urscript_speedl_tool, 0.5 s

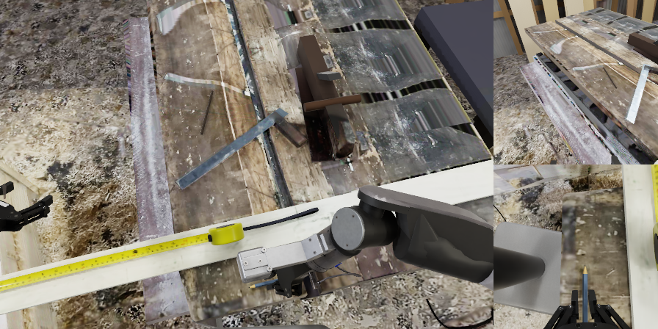R 47 717 137, -45 88 -12, -22 2 98, 12. L -370 552 245, 27 57 78, 94 2 -34, 70. Camera 758, 0 88 48, 100 0 0

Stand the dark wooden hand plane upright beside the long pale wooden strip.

speedl(in_tool([0.067, 0.001, -0.128, 0.00, 0.00, 0.00]), a=5) # right
rq_move(65) # right
speedl(in_tool([0.000, 0.000, 0.000, 0.00, 0.00, 0.00]), a=5) # left
rq_move(0) # left
